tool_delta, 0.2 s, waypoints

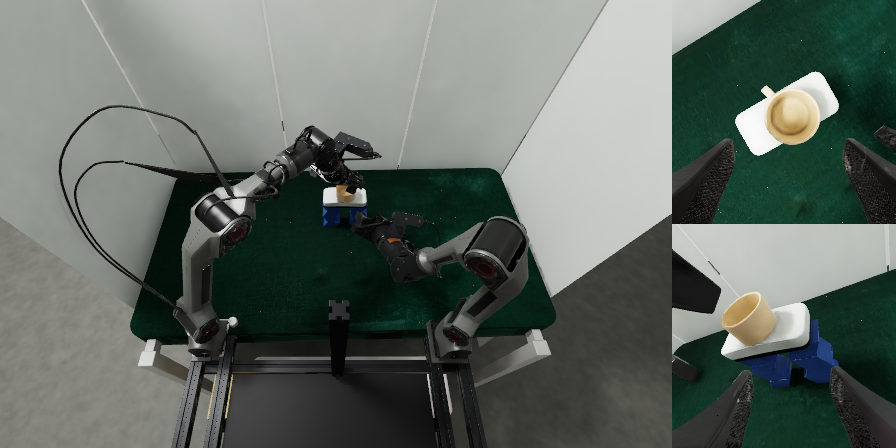R 95 773 541, -33 34 88, 88 45 15, 60. L 12 701 609, 20 92 34, 86 -1 -50, 84. Camera 941, 0 83 56, 100 0 0

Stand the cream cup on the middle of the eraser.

R500500500500500500501 L481476456500508496501
